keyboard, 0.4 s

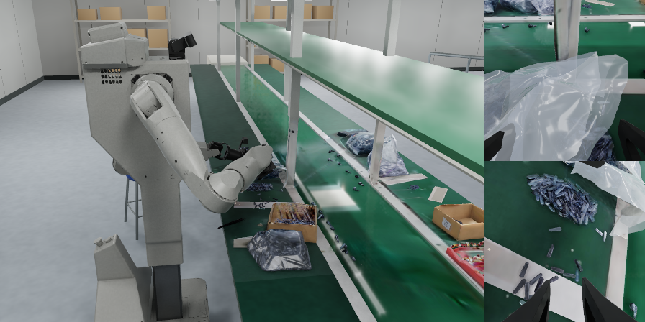R 88 722 1795, 1 70 72, 86 -37 35, 27. L 66 744 2027, 93 35 15, 15 1 -99, 89. Camera 875, 0 34 94, 100 0 0

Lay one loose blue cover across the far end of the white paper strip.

R> a3 f8 w22 i1 q10 l7 x1 L> x1
